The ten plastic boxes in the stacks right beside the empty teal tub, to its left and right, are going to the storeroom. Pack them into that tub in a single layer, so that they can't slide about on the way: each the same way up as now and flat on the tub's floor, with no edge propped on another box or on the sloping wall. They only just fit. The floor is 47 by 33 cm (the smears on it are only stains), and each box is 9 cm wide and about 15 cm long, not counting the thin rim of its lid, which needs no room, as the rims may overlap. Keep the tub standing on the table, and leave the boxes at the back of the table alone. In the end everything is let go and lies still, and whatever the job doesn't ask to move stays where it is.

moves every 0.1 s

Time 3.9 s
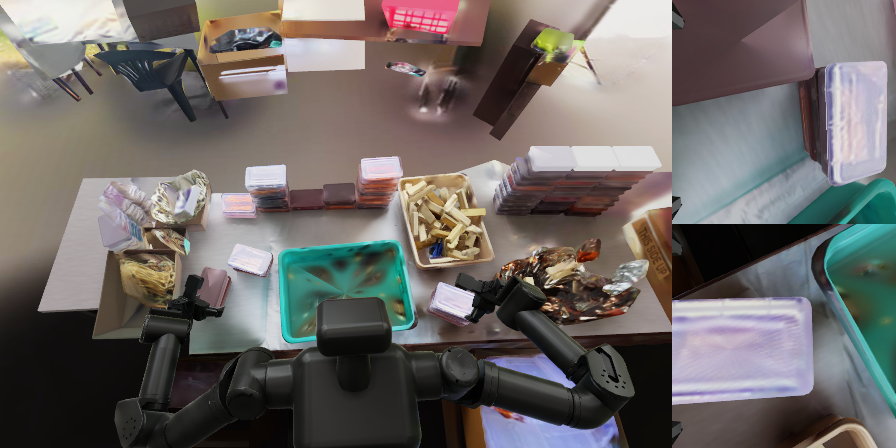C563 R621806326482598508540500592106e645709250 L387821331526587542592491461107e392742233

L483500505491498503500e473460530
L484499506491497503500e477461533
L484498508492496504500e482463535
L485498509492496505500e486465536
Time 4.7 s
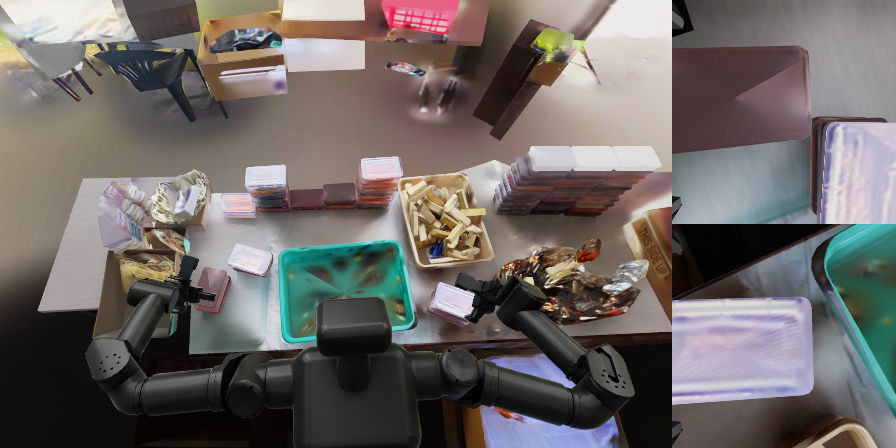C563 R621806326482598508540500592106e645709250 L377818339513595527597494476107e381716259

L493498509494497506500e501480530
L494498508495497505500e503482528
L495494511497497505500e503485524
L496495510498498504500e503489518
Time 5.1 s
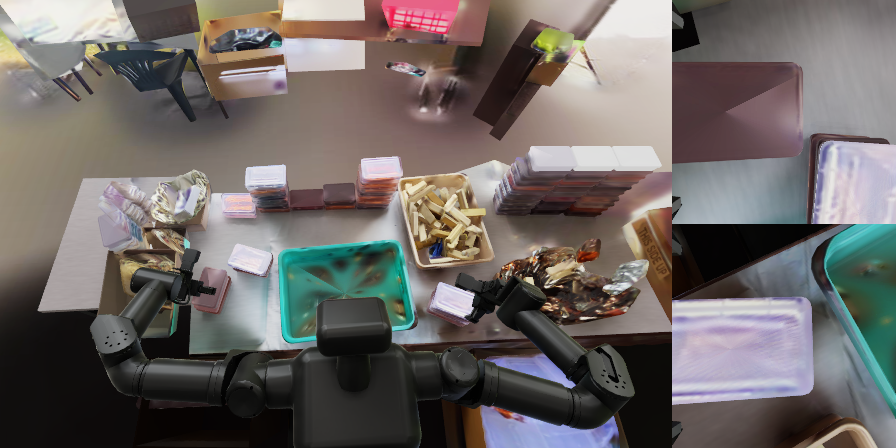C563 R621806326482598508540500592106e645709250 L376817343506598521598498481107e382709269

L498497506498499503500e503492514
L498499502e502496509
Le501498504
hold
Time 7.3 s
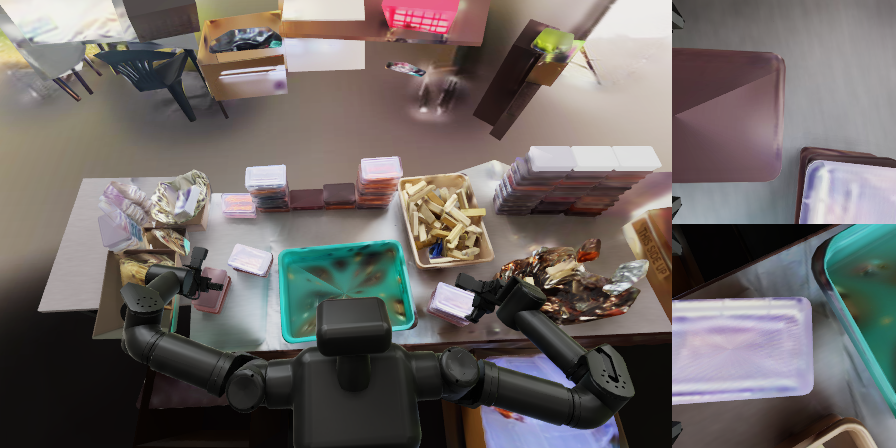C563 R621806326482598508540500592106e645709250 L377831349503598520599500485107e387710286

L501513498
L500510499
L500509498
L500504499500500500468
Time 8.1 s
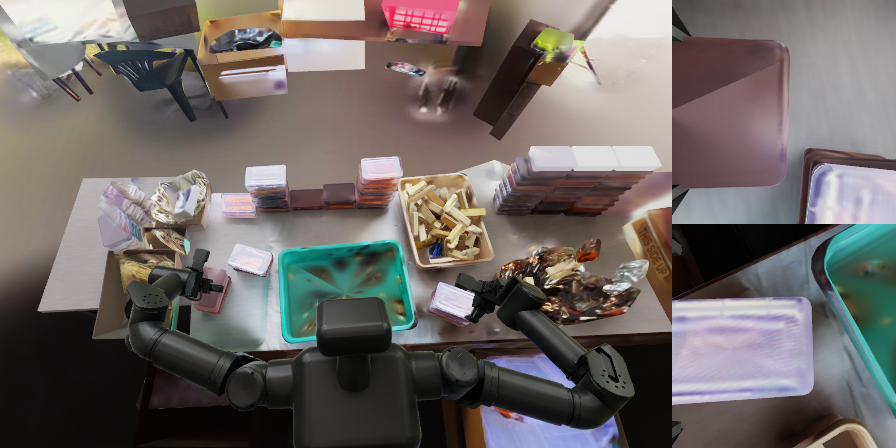C563 R621806326482598508540500592106e645709250 L377834348503598520599500485090e388711287

L500486499500500500485
L507472503
L515462505
L530459511501499499490
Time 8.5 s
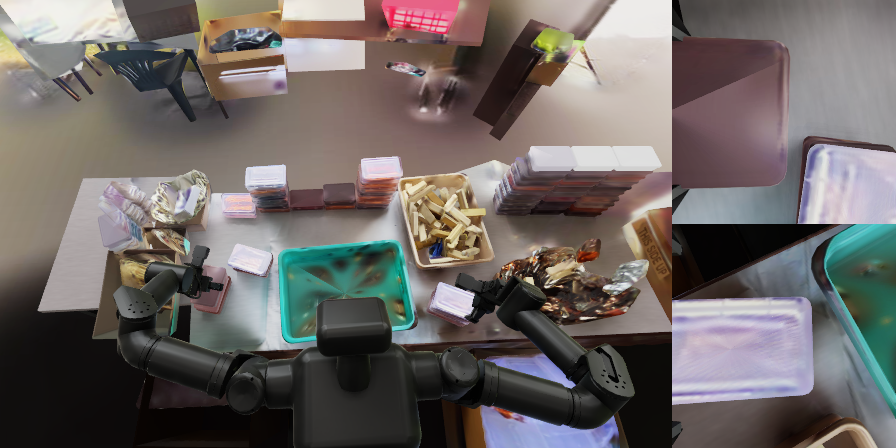C563 R621806326482598508540500592106e645709250 L381824348502598518599500486090e386707283

L540461513502498499490
L547463514502498499490
L547465513502497499490
L543469512501498500490
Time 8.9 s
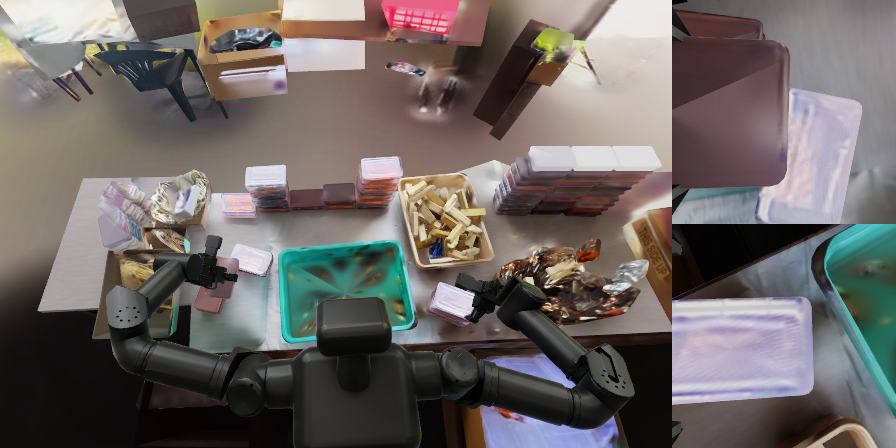C563 R621806326482598508540500592106e645709250 L398810352502598519600500491090e385703281

L538473510501498500490
L522484507
L508493503
hold
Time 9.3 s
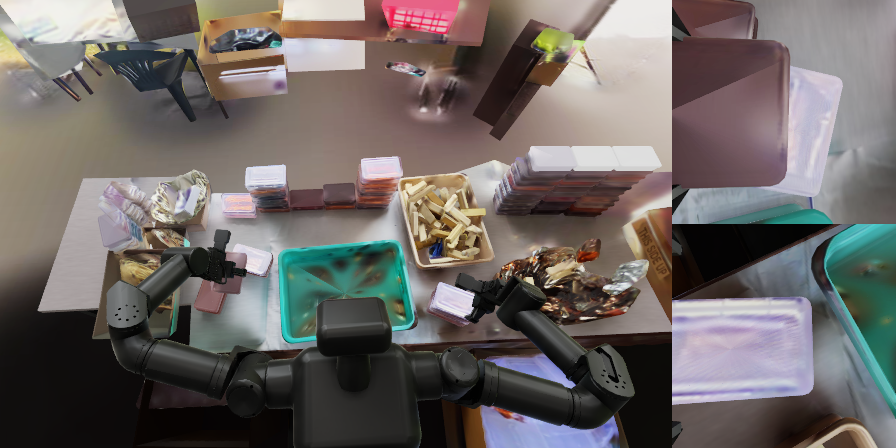C563 R621806326482598508540500592106e645709250 L405805354501598520600500492090e386701282

hold
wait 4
L505501505e502499505
L517503518503500502490e507499517
L535508532505499503490e515501533
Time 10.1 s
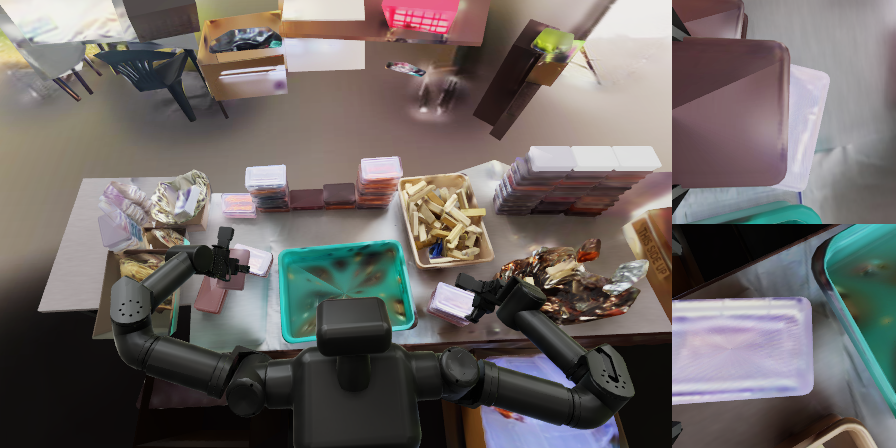C563 R621806326482598508540500592106e645709250 L409805359500597523600502494090e388701287

L559517536505498503490e523508546
L579527531503497501490e531518554
L595537517500495499490e538529554
L599543500496493497490e541538549
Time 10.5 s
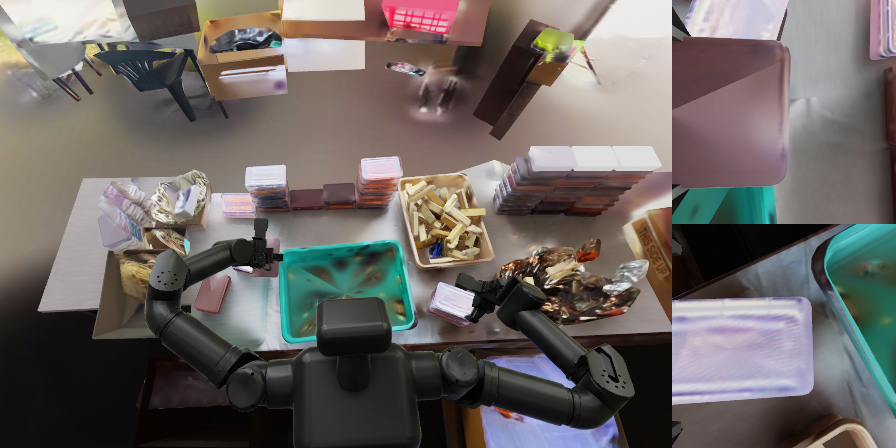C563 R621806326482598508540500592106e645709250 L440814372496596528600503503090e399707305

L595543485493492496490e540542539
L577537477493493497490e534538527
L550525480494496497490e522526515
L522512488497498499490e510512506
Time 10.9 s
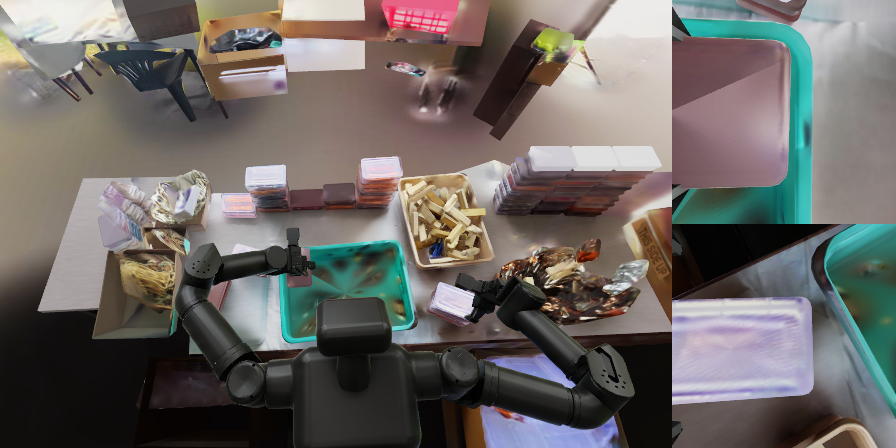C563 R621806326482598508540500592106e645709250 L465825366498598520599500511090e410719315

L505504498
hold
L502501499
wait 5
R497503503 L499506499
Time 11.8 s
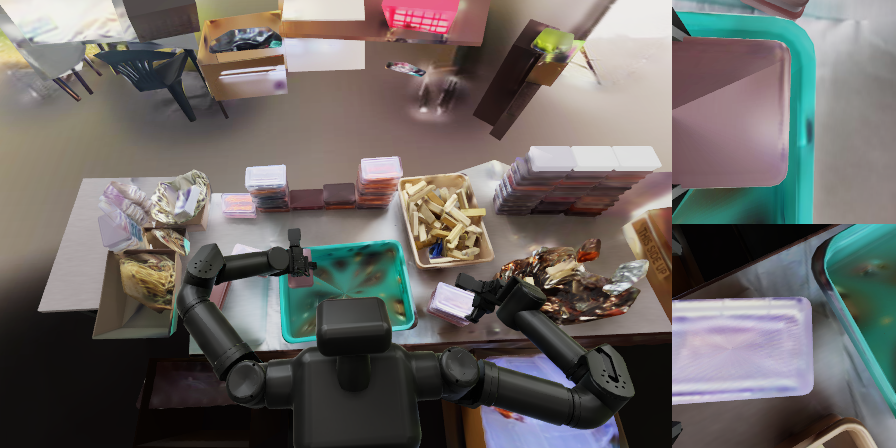C563 R621807326482598508540500592106e645709251 L466826366497598520599500512090e411720316

R495507506500499500500 L499511498
R493510508 L498514498
R493510508499498500500 L498514499
R493510508 L498515500
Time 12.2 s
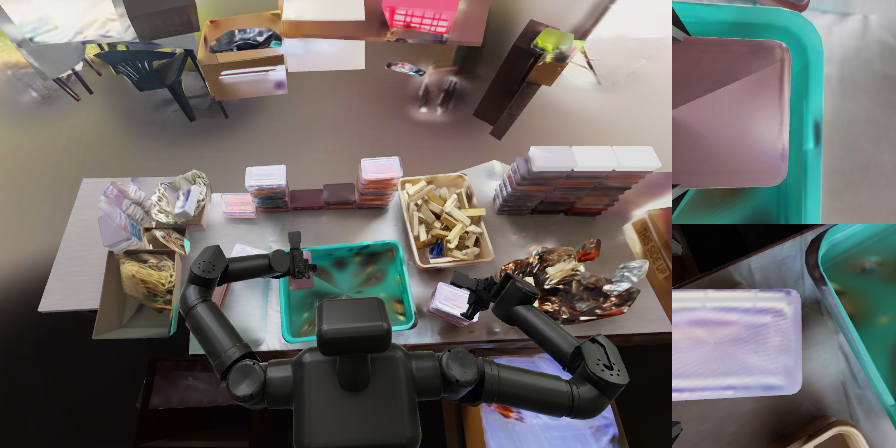C563 R618810329482598508538500592106e646710256 L466831365497598520599500512090e412723316

R494510508 L498515500
R495511506500499500500 L499515500
R496512505 L499514500
R497513503 L499514500
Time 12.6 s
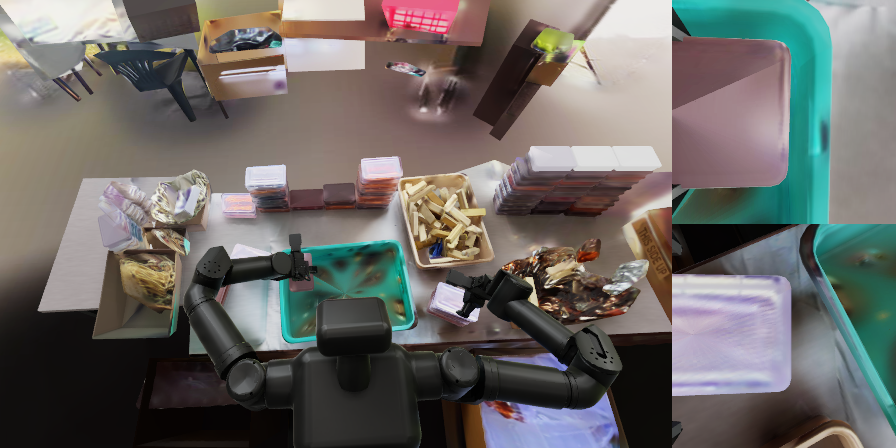C563 R616814332482598508537500593106e646711262 L466836365497598520599500512090e414726317

R497514502 L498515500
R498515500 L499515500
R499515499 L499515500
R500515498 L499515500
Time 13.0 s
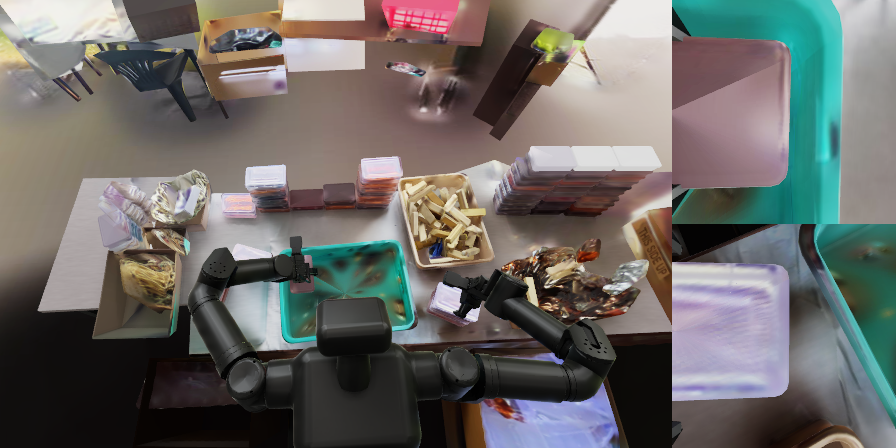C563 R615820333481598508537500593106e646713266 L466842365497598520599500512090e416729317

R500514498 L498515500
R500511498 L498514500
R500509498 L499514500
R500505499500499500468 L499514501
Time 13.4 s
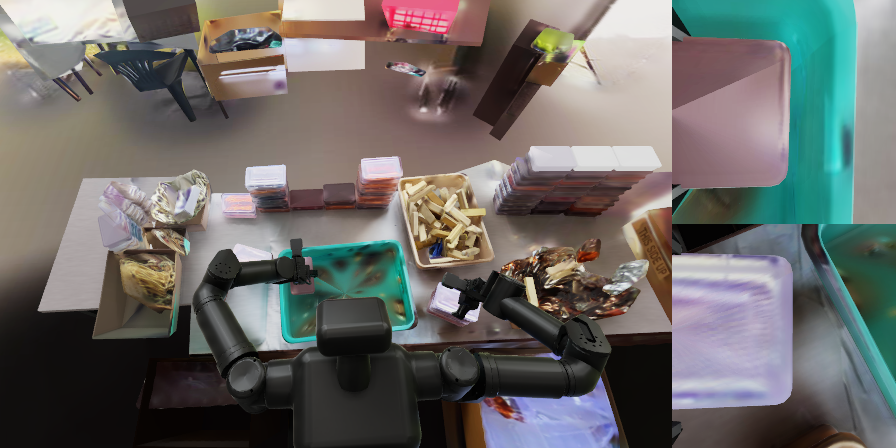C563 R615824333481598508537500593104e646713268 L466847365497598520599500512090e419732318

R500501499500499500468 L499515500
R501499499500500500474 L498513500
R501498499499500500485 L499511500
R500494499500500500485 L499508501
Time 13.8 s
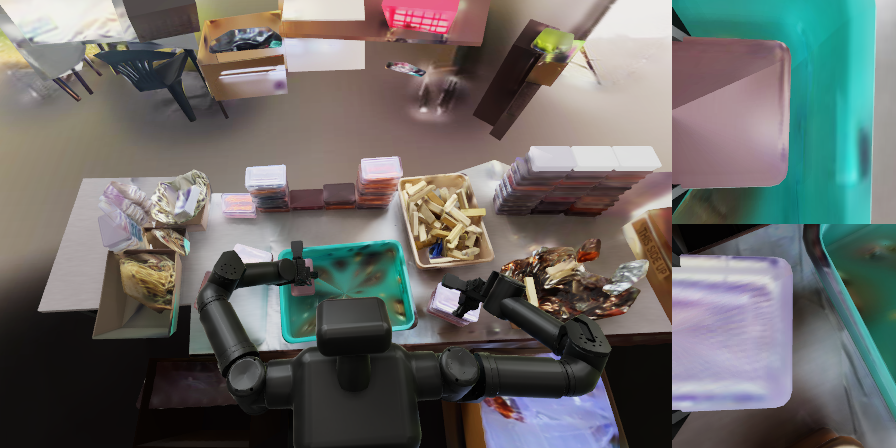C563 R615824332481598507537500593090e646713268 L466851365497598520599500512090e421734318

R499490501500500500485 L499507501
R496487504 L498505500500500500514
R495487507501501500490 L498502500
R493488508
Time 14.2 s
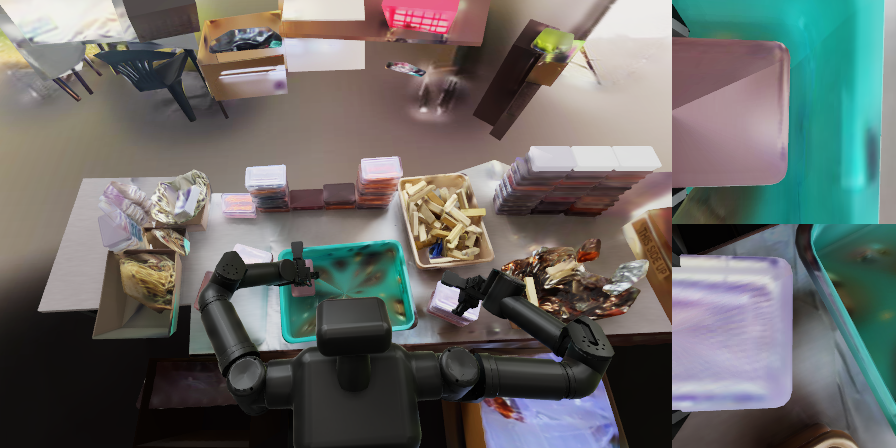C563 R614820333481598507537501593090e646713267 L466853365498598520599500512101e421735318

R492489507501502500490 L498501501500500500495
R486485511501504500490 L498494501500500500491
R481482515501506500490 L498487500500500500493
R470474524501510500490 L499476501
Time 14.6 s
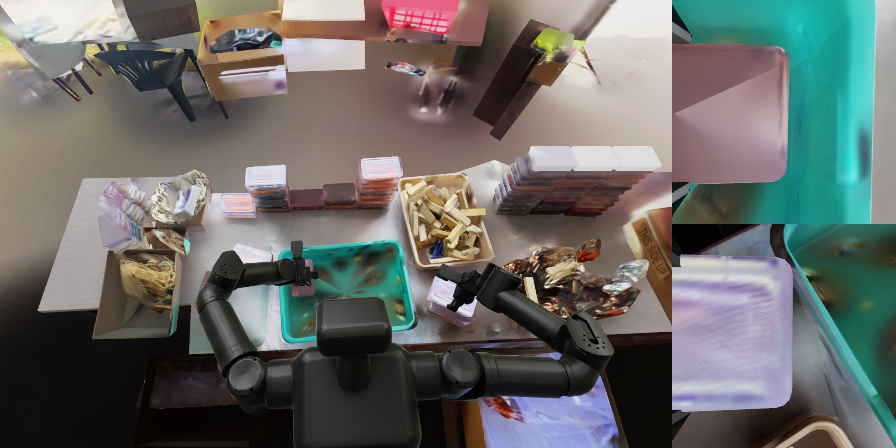C563 R608814337482598508546501589090e645713271 L466850365498598519599500512094e420733318

R462468529501514500490 L499469501
R457464535502515500490 L499466502501500500512
R459464535502516500490 L499466502501500500512
R464466533502515499490 L498469503500500500509
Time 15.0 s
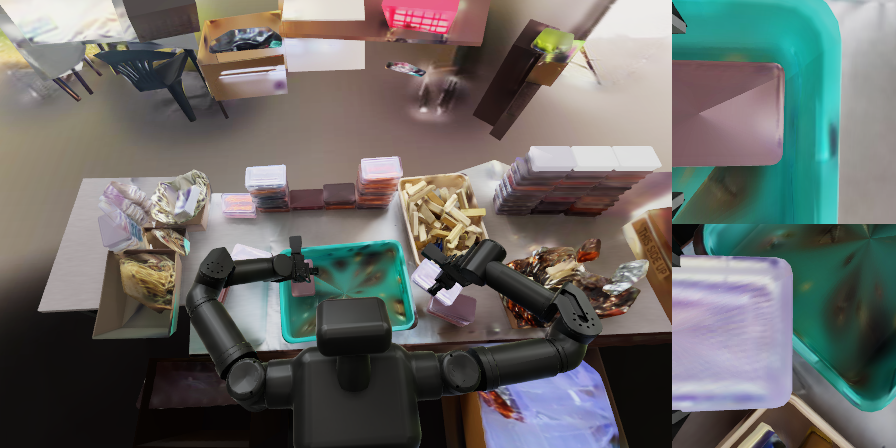C563 R592802347485598512566501575090e642711286 L466837364497598520599500512105e415727317

R468469530502514499490 L497471503
R482482519502508500490 L497483503
R495493509 L498493502
R501499502
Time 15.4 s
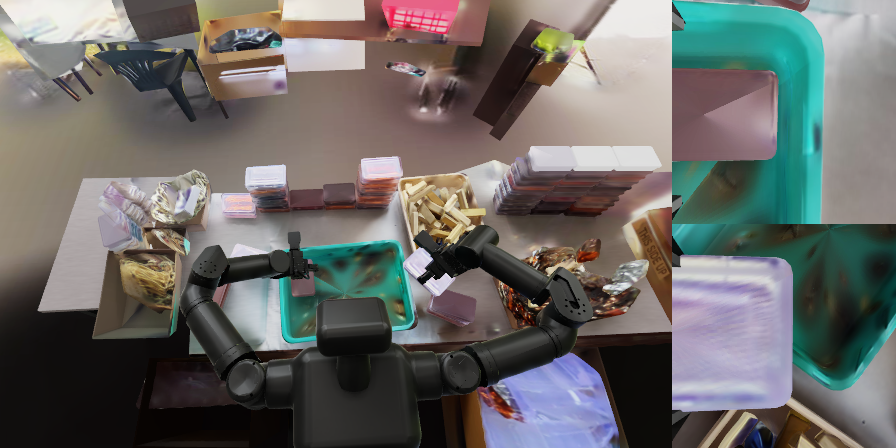C563 R585796353486598514573500569090e639710294 L466832365497598520599500512106e412723316

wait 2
L496498505501495499500e497501497
L486491518503484499500e491505492
L468484531505470498500e485510486
L447479536504458498500e479513479
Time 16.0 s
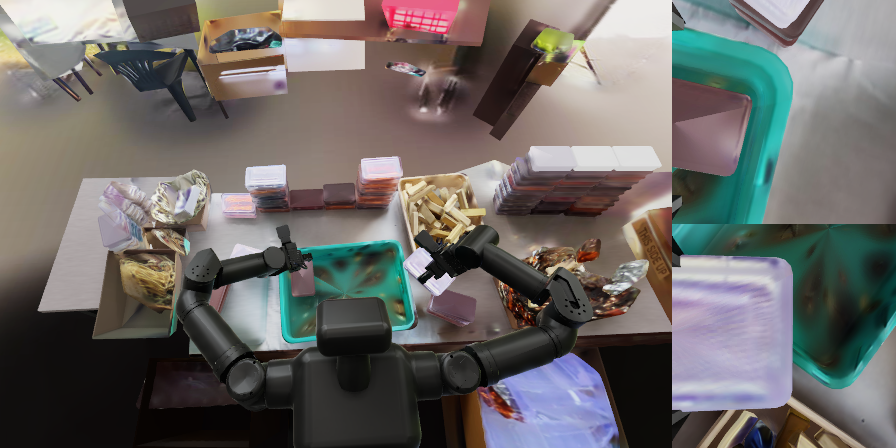C563 R585796353486598515573500569090e639710294 L457826374492597523591498541106e408725312

L426478529502450499500e476513475
L416479515499448499500e476511473
L417482499496452498500e478508473
L431486491496461498500e482506477
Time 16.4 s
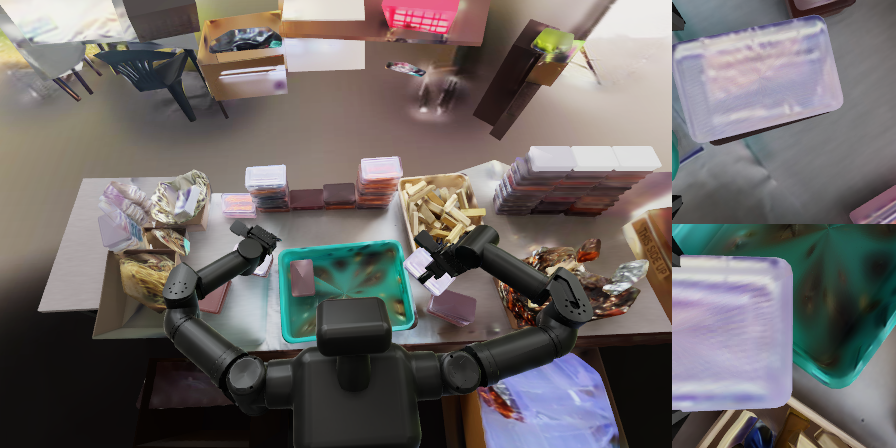C563 R585796353486598515573500569090e639710294 L426817378481598511545499589106e400729303

L456492491497475499500e489503485
L482498494499490499500e495502493
L496500498
hold
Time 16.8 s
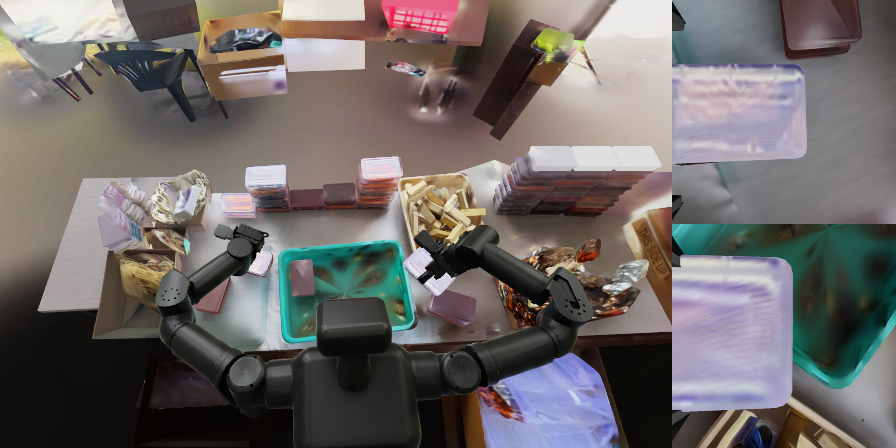C563 R585796353486598515573500569090e639710294 L418816376481598507531500595106e398729300

hold
hold
R495502503500501501490e498501505
R480509514501504503490e492504516
R462520526502509506490e484509531
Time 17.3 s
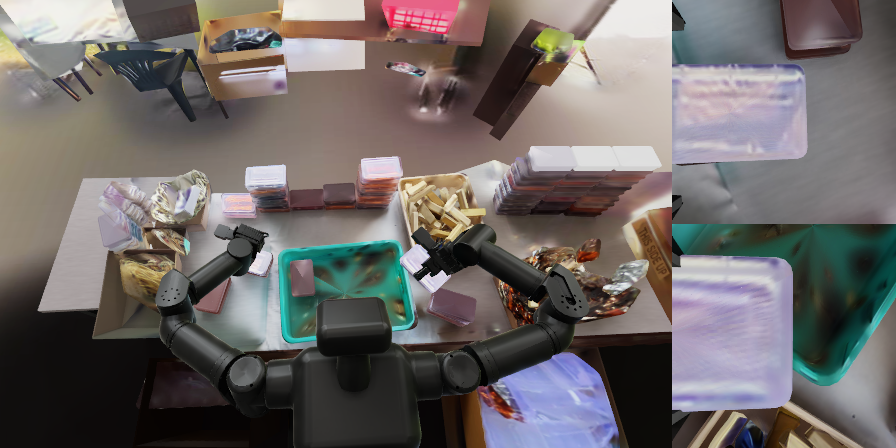C563 R580797358484597518576501564090e637712298 L418816376481598507531500595106e398729300

R449531534501514506490e475515542
R448540536499520504490e467522547
R450547533498524502490e461527546
R460551525496526498490e459530539
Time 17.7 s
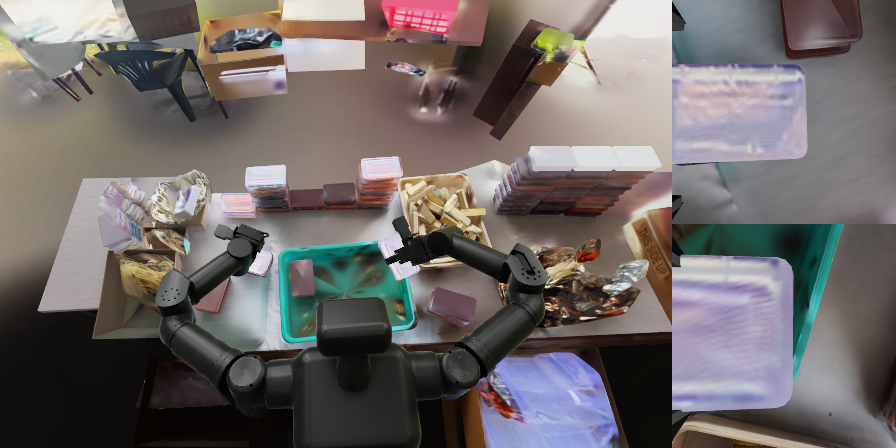C563 R560812374486596524593505537090e624719314 L418816376481598507531500595106e398729300

R470550514494525495490e459530532
R479542505494520495490e466526523
R488529499495512496490e478517513
R495514497497505498490e490508505
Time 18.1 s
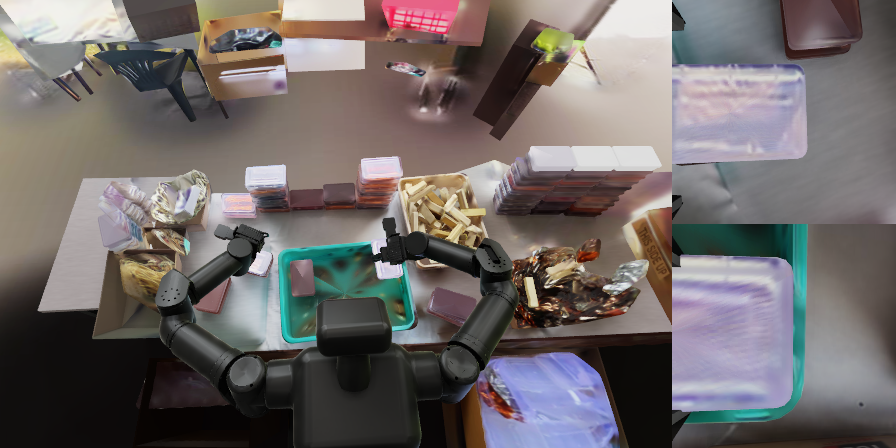C563 R553825377497598520599500513090e613727322 L418816376481598507531500595106e398729300

R498505498
R500502498
R499502498
R499502498
R499502498
R499501498
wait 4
R500506500 L498505501
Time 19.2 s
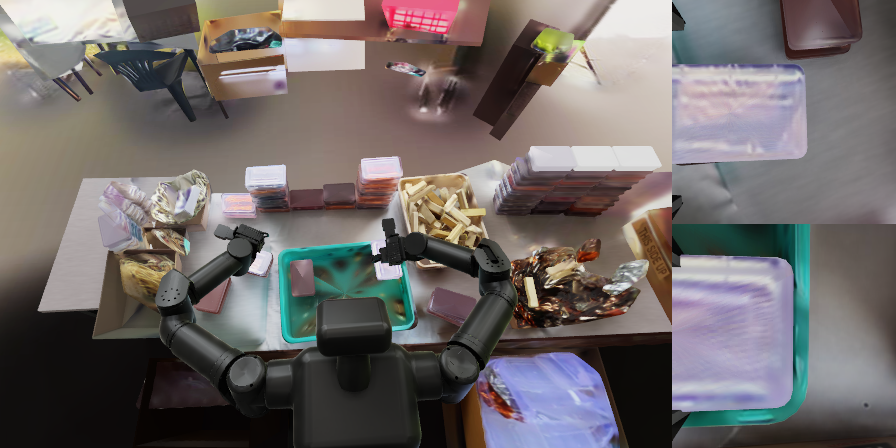C563 R553826376497598520599500512090e612728323 L418816376481598507531499595106e398729300

R500512500 L496511502500499500500
R500516500 L495514502
R500515500 L496514502
R500515500 L496514502499499500500
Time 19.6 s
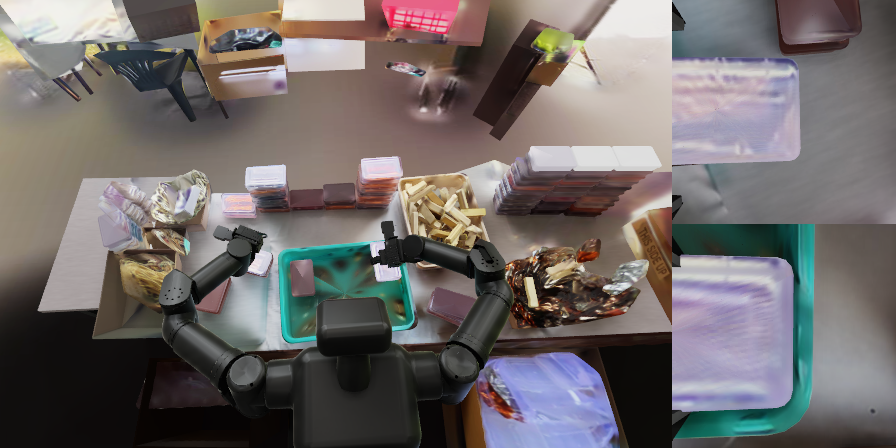C563 R553831376497598520599500512090e610731323 L415821377481598507530499596106e399731300

R501515500 L496514502
R501516500 L497515501
R501515500 L496514501499499500500
R500515500 L496514501e506512501
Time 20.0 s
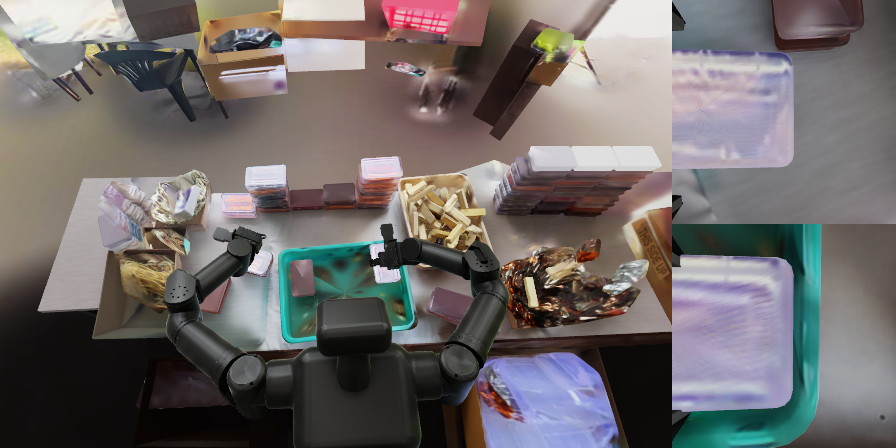C563 R553837376497598520599500512090e608733324 L413826379481598506528499596106e401733302

R500515500 L497514502e506513500
R500516500 L498516500
R501516499 L499516500
R501515499 L499515501
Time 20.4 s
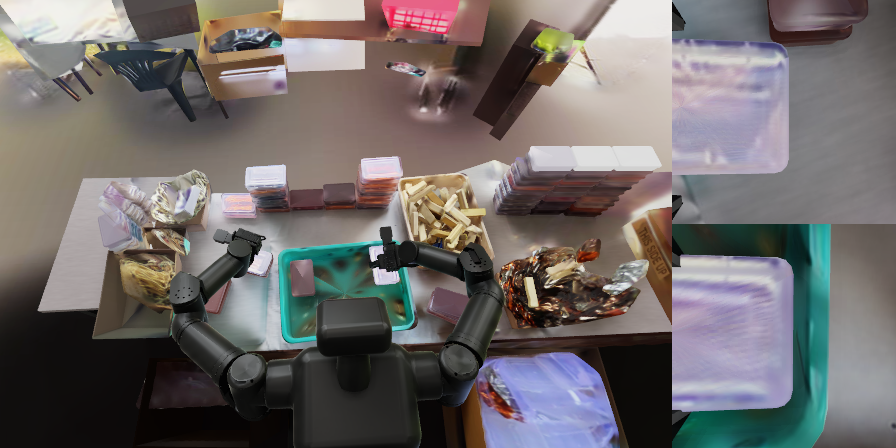C563 R553843376497598520599500512090e605736324 L412831379481598506528499596106e403737302

R501515500 L500515500
R500515500 L500515499
R501516500 L501514499
R501514500 L502511499
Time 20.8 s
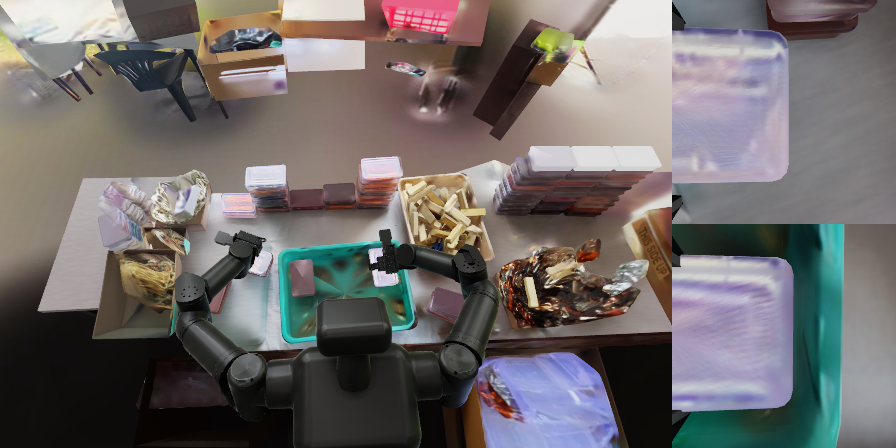C563 R553849376497598520599500512090e603739324 L412836379481598506528499596106e405740303

R501512500 L502509499
R500509500 L502505499499500500469e503507498
R500507500 L501501499499499500469e501506497
R501504500500500500514 L502500499500499499476
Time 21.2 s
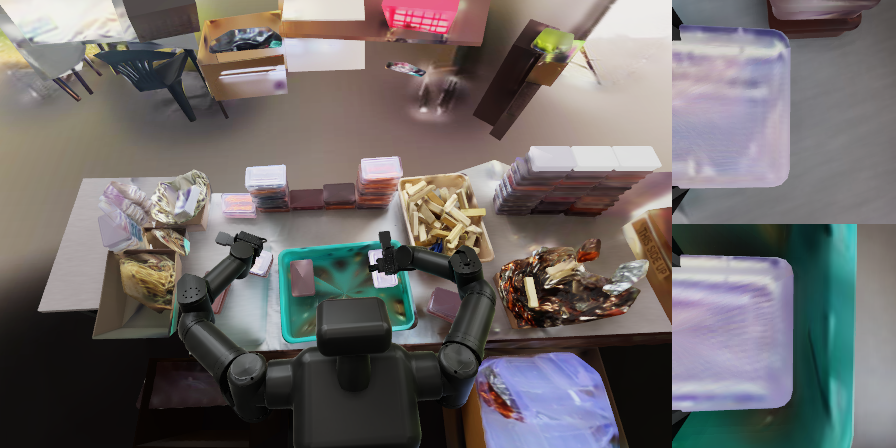C563 R552852376497598519599500512091e601741324 L412837379480598506527500596090e406741303

R501502500 L501500498500500499485
L501497498500500500485
R501501500500500499495 L501493499500500500485
R501495500500500499491 L502488500
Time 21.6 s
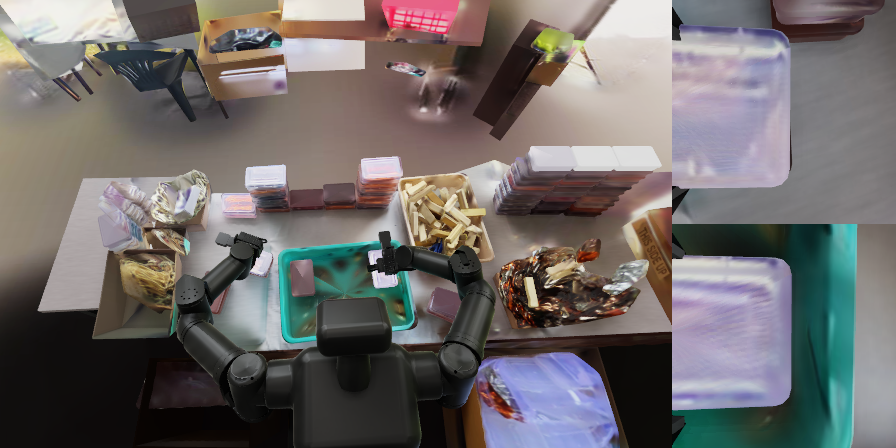C563 R553853376498598520599500512099e601741324 L412836378481598505527500596090e405741302

R501488500500500500492 L501483500
R501478501 L507476496500502500490
R501472502 L512471491500503500490
R500469503501500500513 L521469484501508500490
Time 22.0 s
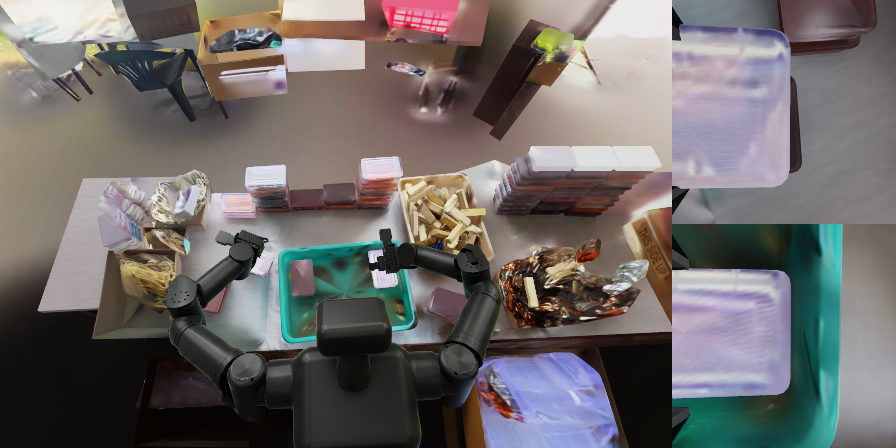C563 R553845376498598519599500512095e605737324 L416827375481598506531500595090e400737299

R500469502501500500513 L526469477501512500490
R501469502500500500510 L530470472500515499490
R501470501 L530470471500517500490
R505469500 L531469471500518500490
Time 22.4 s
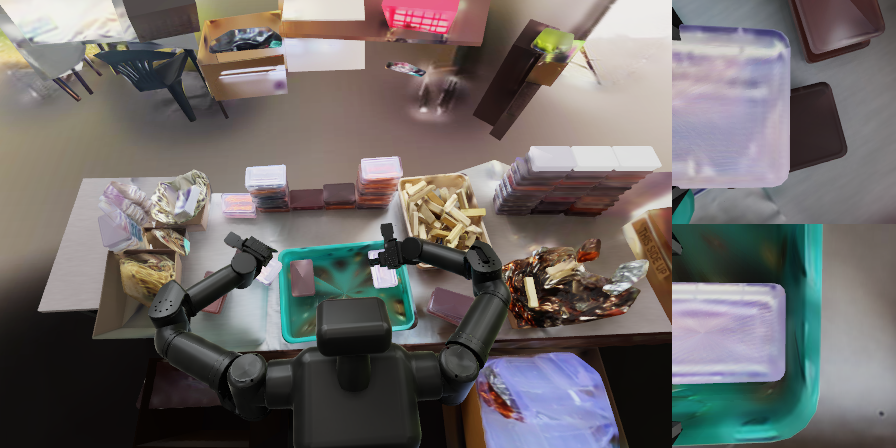C563 R553833375498598519599499512107e610731323 L428816364483598510550500586090e394732292

R508469496501499501500 L532470471500518500490
R517469491501496501500 L531470471501518500490
R522470487500494500500 L531470471501518499490
R527472485500492500500 L529472473500517500490e493483494
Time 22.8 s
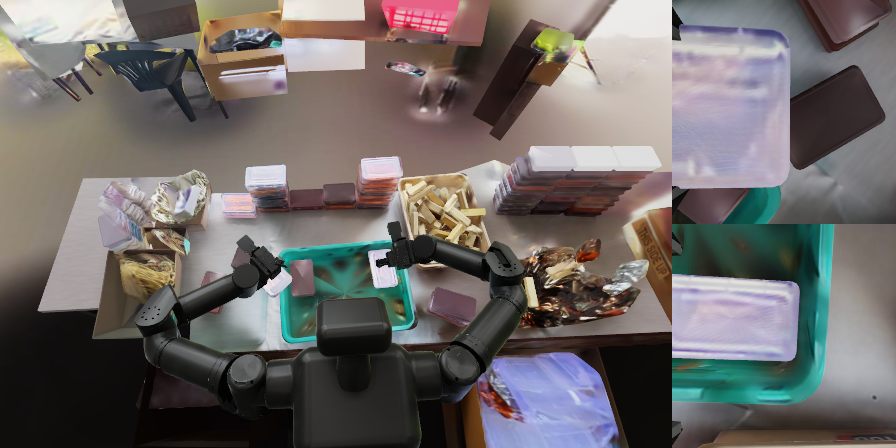C563 R560822371496598519598500519107e619725318 L441805352486598514570500571090e390727287

R529473484501489500500 L526474476500515500490e495484498
R519484490501494500500 L515483488501509500490
R507494498 L504492498
L499498501
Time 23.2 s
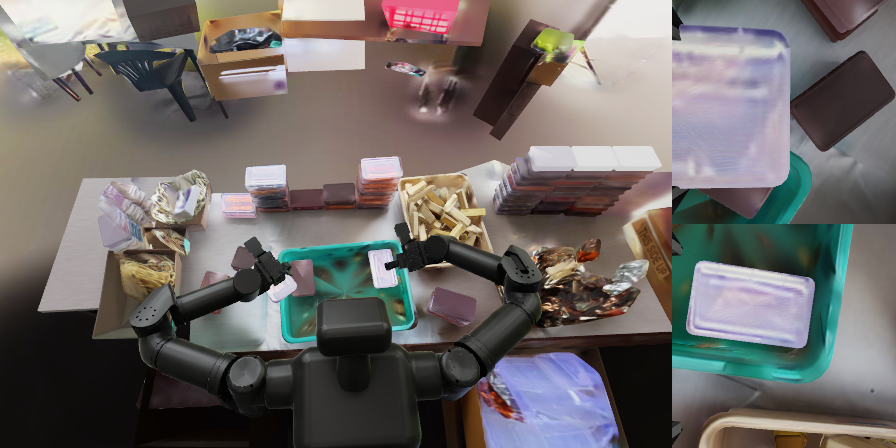C563 R566817368495598519596500526107e625721313 L446800348488598516577500564090e389724286

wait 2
R501500500e501499499
R503500501501499500500e502499498
R506501503503498501500e505499494
R510502504504497502500e508499491
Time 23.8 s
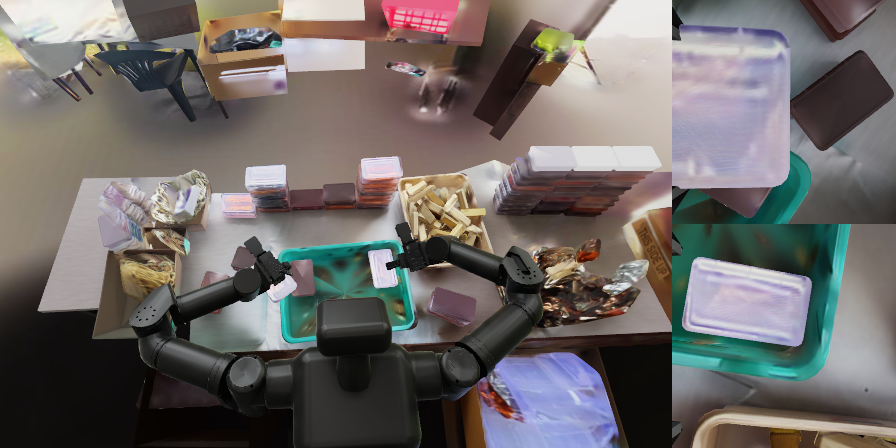C563 R567817369493597522596501528107e626721312 L446799348488598516577499563090e389724286

R513503504505497503500e510499488
R516503503506496503500e512499485
R518503502506494503500e513499483
R519503501506493503500e514499481
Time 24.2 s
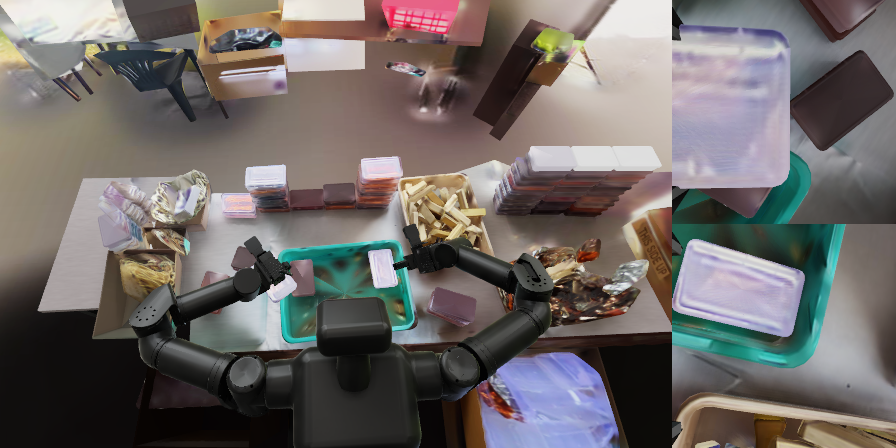C563 R573818371486594530593502536107e631720306 L446799348488598516577500563090e389724286

R521502500507492503500e514499479
R522500497507491502500e515498476
R524500493506489502500e515497474
R524499490505488501500e514496473
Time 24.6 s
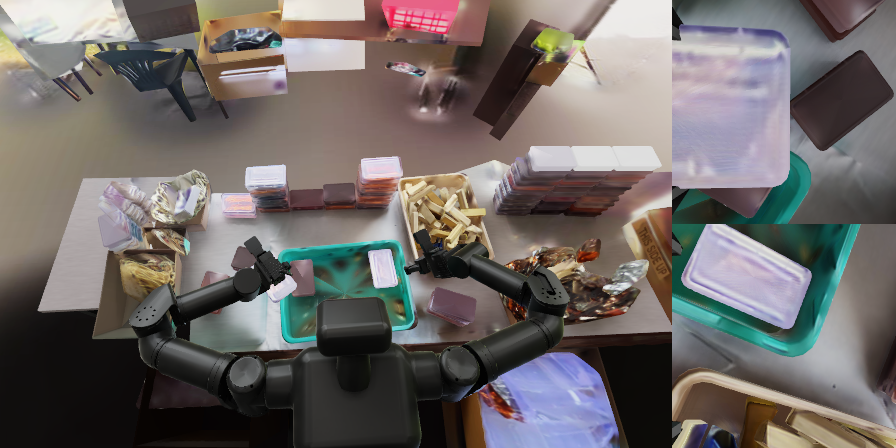C563 R581818370478591536586501551107e637719297 L446799348488598516577500563090e389724286

R527499487505488500500e514495472
R526499483503486500500e513494471
R528500477501486498500e511494471
R528500474501486497500e510494470
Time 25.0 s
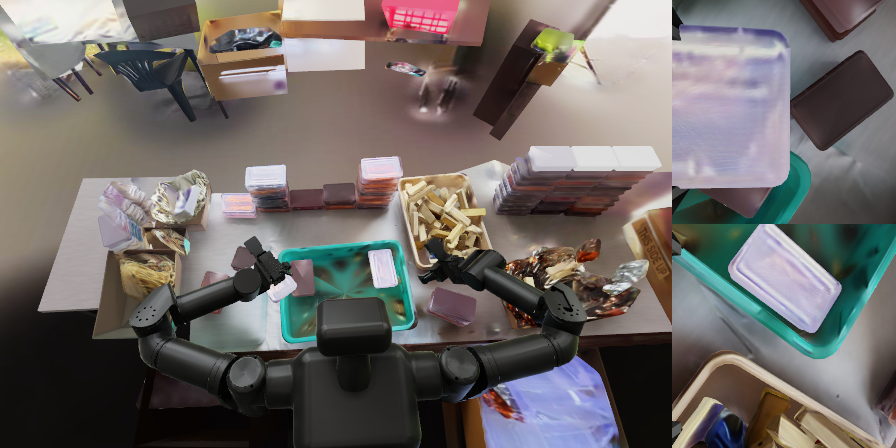C563 R592817363471589534574497568107e642717286 L446799348488598516577500563090e389724286

R527499472500486497500e509493470
R529500469498486496500e507492471
R529499467497486495500e506492472
R529499466496487494500e505492473
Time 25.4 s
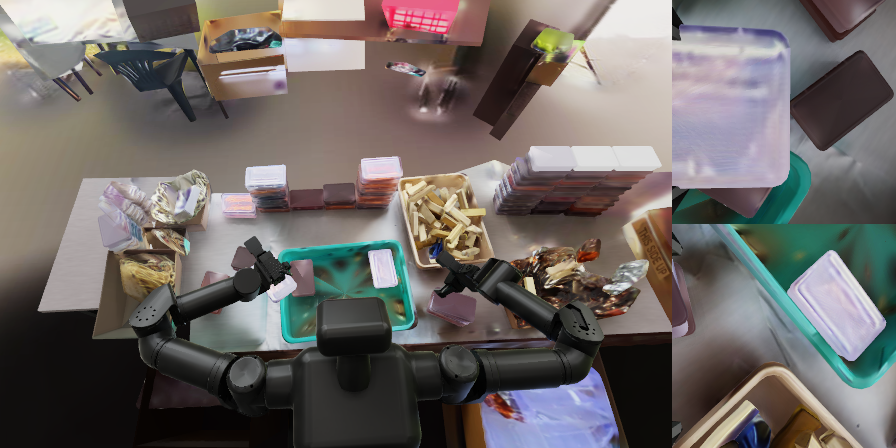C563 R604817351471592525557495582107e645714275 L446799348488598516577500563090e389724286

R528499467495488494500e503492475
R526499468494490494500e502493477
R525498470495491493500e501493479
R522497472495492494500e501493481
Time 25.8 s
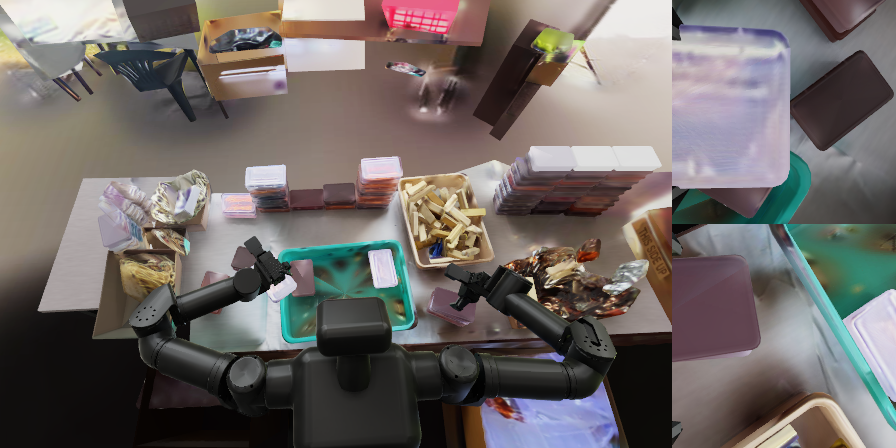C563 R614816338476596514543497590107e646711266 L446799348488598516577500563090e389724286

R519497475495494495500e500494484
R516497481496495496500e500496487
R512498486497496497500e500497490
R507499492499498498500e500498494
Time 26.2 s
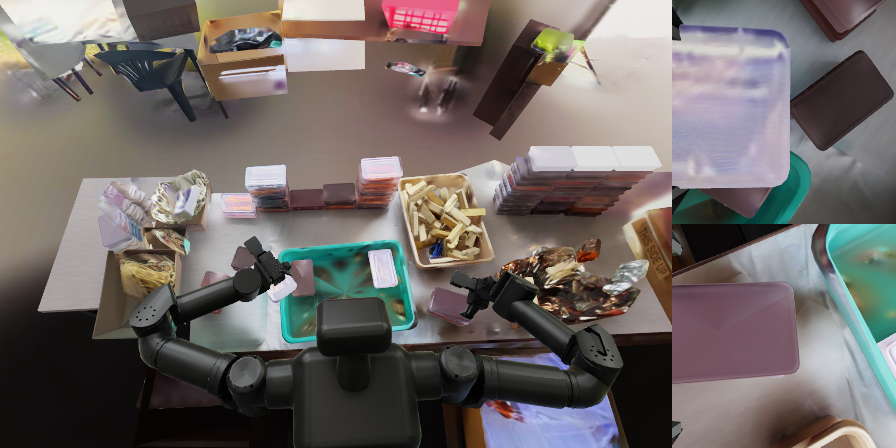C563 R620816331481598508537500593107e646710261 L446799348488598516577500563090e389724286

R502499497e500499498
R500500499
hold
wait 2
L507510496500504501490e503503504
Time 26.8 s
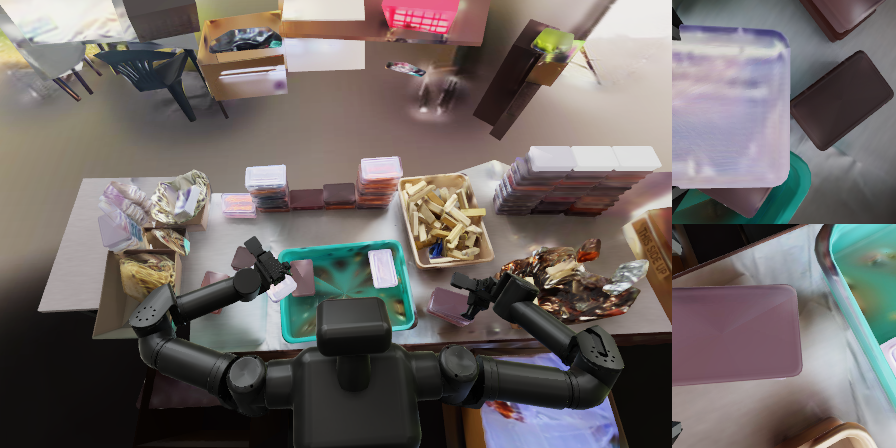C563 R620816330481598508537500593107e646709261 L446800348487598516578500563090e389725287

L525532485500516502490e509511512
L548556466499529501490e516520520
L559567446498536500490e521526523
L554561437497535499490e521524520
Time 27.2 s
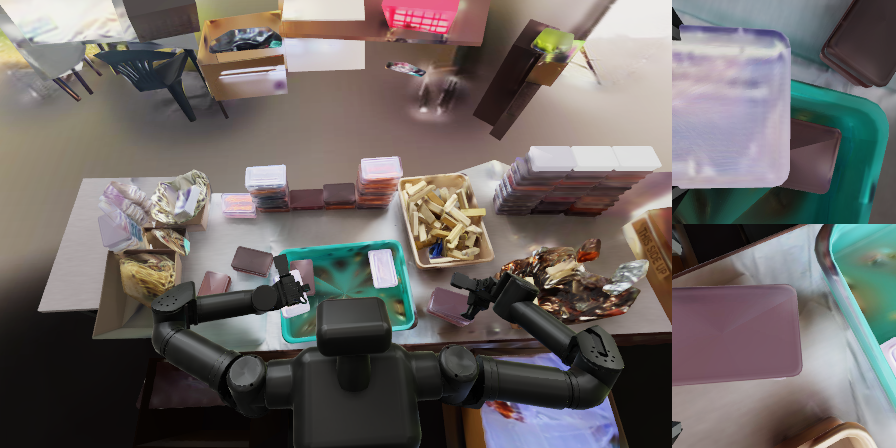C563 R620816330481598508537500593107e646709261 L464820335494597522596500528090e394731293

L537541449496525499490e515517514
L516518475497511500490e508508506
L505504494
hold
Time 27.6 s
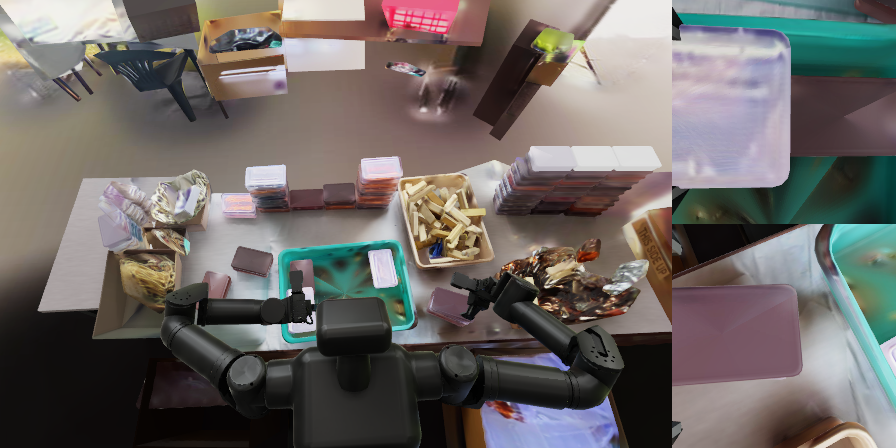C563 R620816330481598508537500593107e646709261 L471827325497598519599500513090e397734296

hold
hold
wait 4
R498505500 L500506500
R496510501500498500500 L501512500
